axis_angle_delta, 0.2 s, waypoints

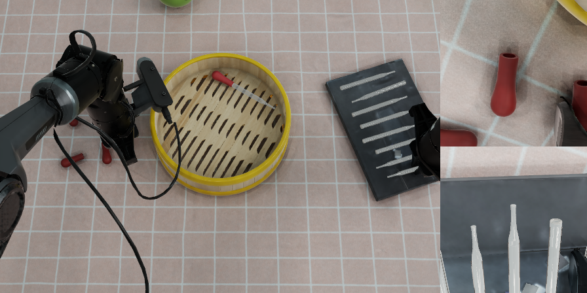R 254 -293 23, 0 1 -100, -96 -27 -1, 6. L 322 172 12, -3 1 -100, -93 -38 2, 14. Camera -14 6 865, 35 1 -94, -3 -100 -2

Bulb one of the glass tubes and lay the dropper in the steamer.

right position: -0.3 -0.1 0.0; rotation: -0.03 1.00 -0.01 0.6; gripper: 0.0
left position: 0.0 0.3 -0.1; rotation: -0.21 -0.61 0.76 0.5; gripper: 0.0
